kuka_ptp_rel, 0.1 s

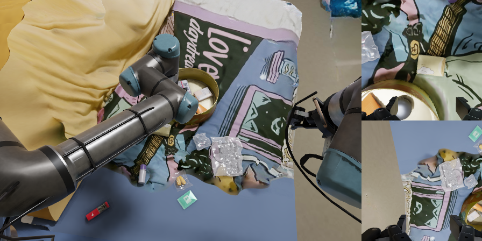R joints 68 -107 99 -101 -85 -13, 471 -328 388, 32 -4 -95, 14 99 1, 68. L joints 58 -60 80 -109 -87 -38, 652 69 114, 1 5 -100, -11 99 5, 87. Camera 140 -76 914, 49 9 -86, 18 -98 0

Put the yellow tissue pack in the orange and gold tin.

R: GRIP(68.6)
L: PTP_REL {A1 -0.18, A2 -0.26, A3 1.73, A4 -1.34, A5 0.00, A6 0.68}
L: GRIP(87.4)
